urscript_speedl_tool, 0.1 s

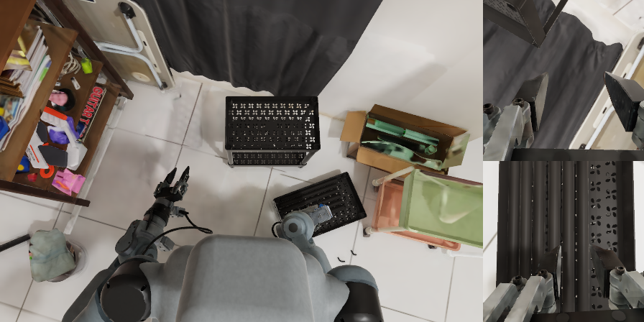R 269 1299 84, 35 92 18, 40 2 -92, 29. L -189 1064 208, 28 45 85, -86 51 1, 50. Camera 1445, 0 98 22, 100 0 0

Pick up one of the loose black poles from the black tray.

speedl(in_tool([-0.029, 0.015, 0.018, -0.07, -0.04, 0.07]), a=5) # right
rq_move(194) # right
speedl(in_tool([0.014, -0.014, -0.017, 0.01, 0.02, 0.14]), a=5) # left
rq_move(141) # left
